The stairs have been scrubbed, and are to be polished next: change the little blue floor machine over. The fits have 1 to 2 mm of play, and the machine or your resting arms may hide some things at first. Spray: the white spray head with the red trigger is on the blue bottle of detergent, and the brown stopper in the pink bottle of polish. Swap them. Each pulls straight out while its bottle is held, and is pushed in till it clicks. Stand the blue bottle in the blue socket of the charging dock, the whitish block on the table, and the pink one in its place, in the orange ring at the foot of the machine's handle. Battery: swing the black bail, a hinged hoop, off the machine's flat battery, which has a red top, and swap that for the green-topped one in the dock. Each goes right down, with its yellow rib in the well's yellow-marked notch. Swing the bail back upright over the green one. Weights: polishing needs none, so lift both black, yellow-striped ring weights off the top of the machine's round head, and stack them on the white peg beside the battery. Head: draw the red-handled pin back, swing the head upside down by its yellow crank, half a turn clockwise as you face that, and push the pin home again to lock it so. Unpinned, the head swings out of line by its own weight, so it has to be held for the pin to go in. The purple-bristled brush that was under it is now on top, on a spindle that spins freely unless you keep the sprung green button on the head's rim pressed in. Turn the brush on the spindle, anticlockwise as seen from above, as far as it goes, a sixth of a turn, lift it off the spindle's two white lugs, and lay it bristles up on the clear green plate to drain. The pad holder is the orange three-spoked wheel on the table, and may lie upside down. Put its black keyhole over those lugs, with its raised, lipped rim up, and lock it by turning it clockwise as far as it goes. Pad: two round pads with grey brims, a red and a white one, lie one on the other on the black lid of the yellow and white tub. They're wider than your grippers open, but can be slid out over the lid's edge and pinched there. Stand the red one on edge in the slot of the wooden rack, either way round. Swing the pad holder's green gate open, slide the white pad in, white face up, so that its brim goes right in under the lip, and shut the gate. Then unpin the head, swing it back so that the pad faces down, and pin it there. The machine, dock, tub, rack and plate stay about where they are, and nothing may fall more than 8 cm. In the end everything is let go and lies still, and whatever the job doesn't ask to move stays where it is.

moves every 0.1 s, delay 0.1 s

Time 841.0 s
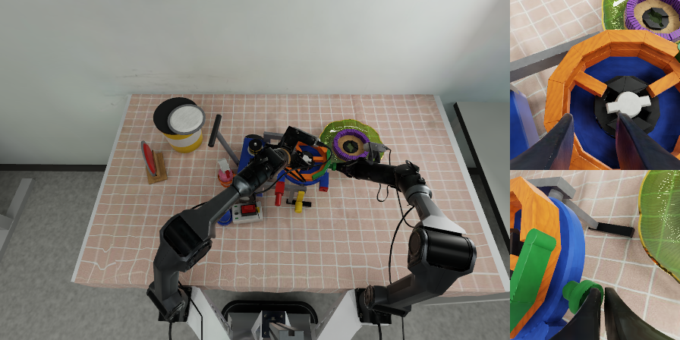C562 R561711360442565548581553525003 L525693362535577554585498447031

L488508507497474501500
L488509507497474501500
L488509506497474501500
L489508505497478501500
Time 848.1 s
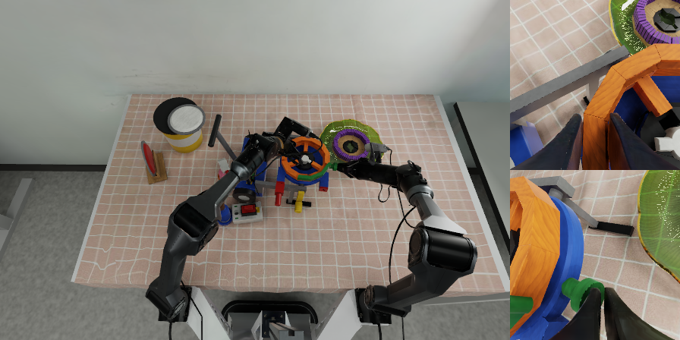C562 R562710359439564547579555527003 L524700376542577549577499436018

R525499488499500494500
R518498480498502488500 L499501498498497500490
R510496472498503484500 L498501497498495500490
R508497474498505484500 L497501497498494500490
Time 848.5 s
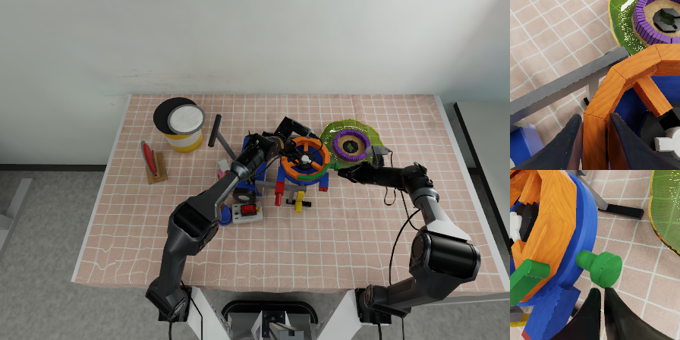C562 R561709352438568540579553531003 L524700376541577549577499437018

R512498475501508483500 L496501496498492499490
R515497476505510481500 L496501494498489499490
R516496478507511480500 L495501493498487499490
R519493478511512480500 L494502491498485499490
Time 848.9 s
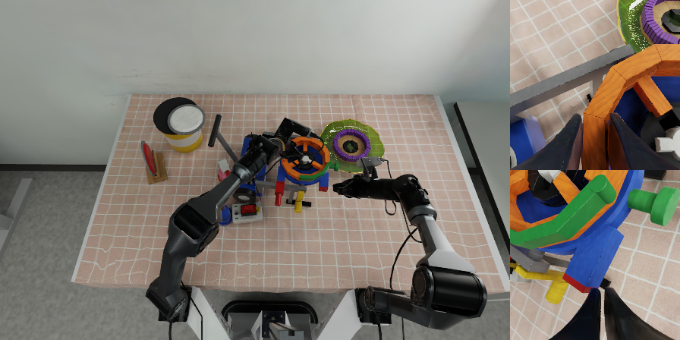C562 R556707337447577535584542534003 L523700375537577552582499443018

R521490478514513481500 L494502490498483499490
R522490487515512485500 L494502491498485498490
R523486489519512487500 L494502490498483498490
R523482488524512487500 L494503489497481498490
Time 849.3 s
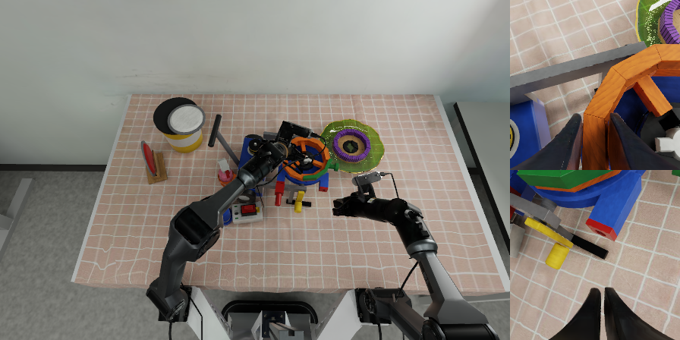C562 R555706324461582542590525535003 L521700373528577557590500456018

R522478488528512490500 L494503487497478498490
R521475491530511494500 L494503486497477498490
R517472495531508498500 L495503488497479498490
R514470497532507501500 L496502490498483498490
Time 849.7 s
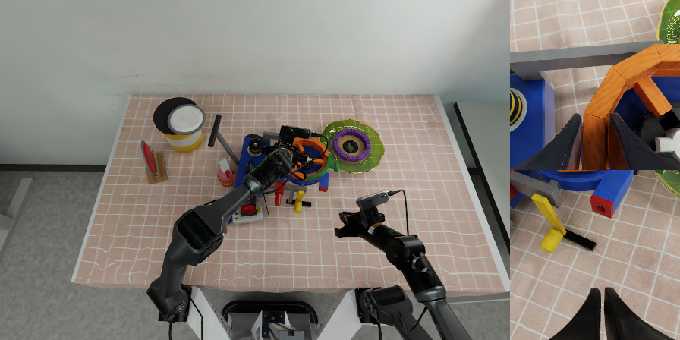C562 R558703314472575559593507535003 L520700370516577561597500475018

R510468498533505505500 L497502493498489498490
R507467499532503508500 L498502495498493498490
R503466498532500510500 L499502496498495498490
R500467496530498511500 L499502497498496498490
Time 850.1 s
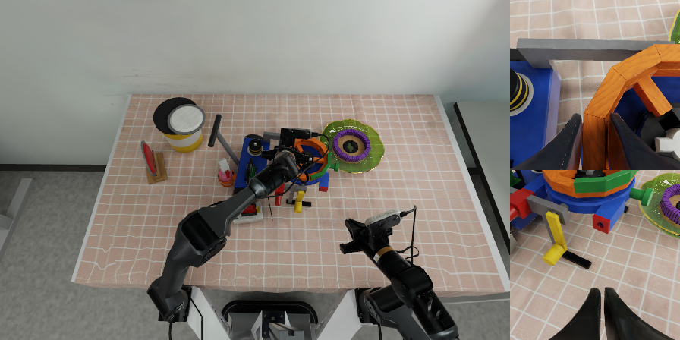C562 R559698309470556577593500536003 L520700368511577563599499484018

R500469498526498511500 L499502497498496498517
R500471500523499510500 L499502497498497498517
R502474504517501508500 L499501497499497499513
R503477507513502506500 L500494498
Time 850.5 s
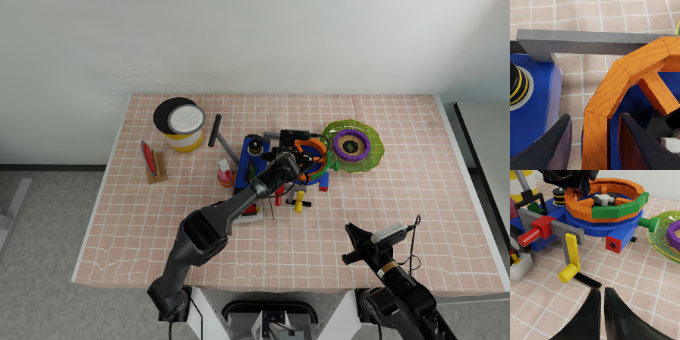C562 R558695305462539584591500541003 L519703368508579561599500487033

R504478508511503505500 L501489498
R504479509510503504500 L501486499
R504480509510503504500 L501478499
R504480508510503504500 L501470500
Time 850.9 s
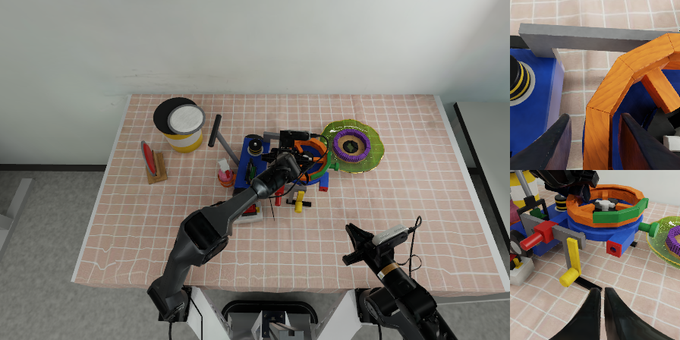C562 R558694305462536585591500541003 L519703367507579561599500489033

R502482507509502504500 L504464498501504499500
R501486505507501503500 L506462496500508500500
R500490503504500502500 L511461492500514501500
R500495502 L514461490501519501500
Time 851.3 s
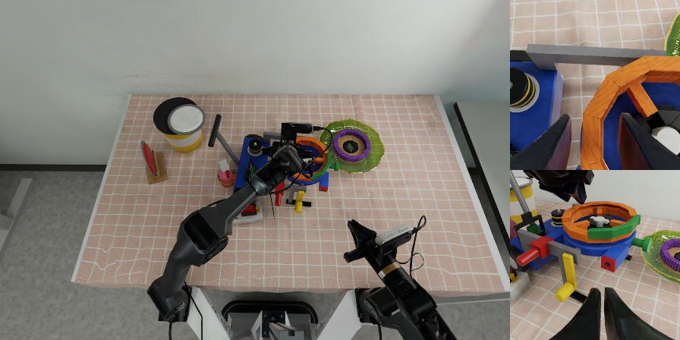C562 R559690307463529588592499539003 L520693367510579560599499485033

R500498501 L516464488501523502500
L516464486502524501500
L517469485502524501507
L518476485503524500507
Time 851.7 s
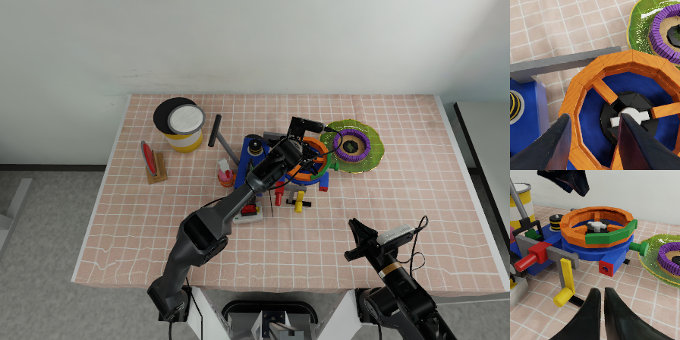C562 R559689307463528589592500538003 L526684363523580555592501462035

L520487485502524500500
L521495485502524499500
L523503484502524498500
L524508484502524497500
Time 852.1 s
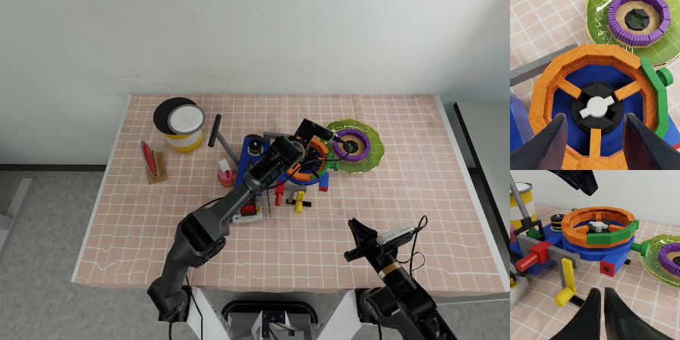C562 R559689307463528589592499539003 L532683357535581547579501439040

L524508484503523496500
L521506485504521495500
L515500489505516495500
L513497492505513494500
